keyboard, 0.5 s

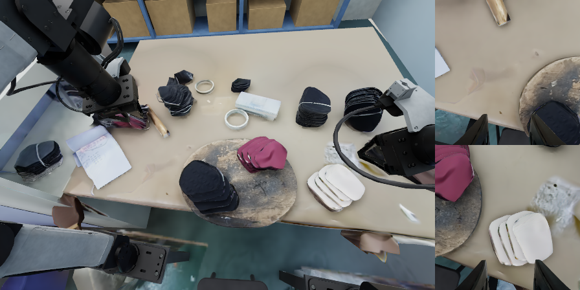R 280 322 172, -12 90 42, 97 1 26, 37. L -228 307 286, 3 97 22, 98 -8 20, 33. Camera 550, -7 85 53, 100 8 0

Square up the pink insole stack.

R> a56 f37 w10 i1 q17 x1 L> d41 f38 s2 k11 q16 l4 x1
